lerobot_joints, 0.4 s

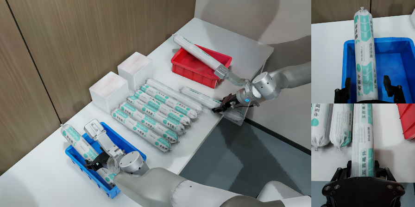R joints 47 33 -72 -88 95 24 -56, 520 -127 35, 59 1 -81, 5 -100 2, 43. L joints -76 39 105 -47 -103 10 1, 699 384 113, 79 -4 -61, -4 -100 1, 59. Camera 243 628 919, 42 -51 -75, -78 -63 -1
{"right_j1.pos": 46.9, "right_j2.pos": 33.4, "right_j3.pos": -71.6, "right_j4.pos": -87.7, "right_j5.pos": 95.2, "right_j6.pos": 24.1, "right_j7.pos": -56.1, "right_grip.pos": 61, "left_j1.pos": -76.0, "left_j2.pos": 39.2, "left_j3.pos": 105.5, "left_j4.pos": -46.5, "left_j5.pos": -102.9, "left_j6.pos": 9.6, "left_j7.pos": 1.2, "left_grip.pos": 83}

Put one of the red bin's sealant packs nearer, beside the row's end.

{"right_j1.pos": 47.3, "right_j2.pos": 33.4, "right_j3.pos": -71.4, "right_j4.pos": -87.9, "right_j5.pos": 95.2, "right_j6.pos": 23.8, "right_j7.pos": -55.9, "right_grip.pos": 0, "left_j1.pos": -75.8, "left_j2.pos": 39.1, "left_j3.pos": 105.6, "left_j4.pos": -46.4, "left_j5.pos": -103.0, "left_j6.pos": 9.6, "left_j7.pos": 1.2, "left_grip.pos": 85}
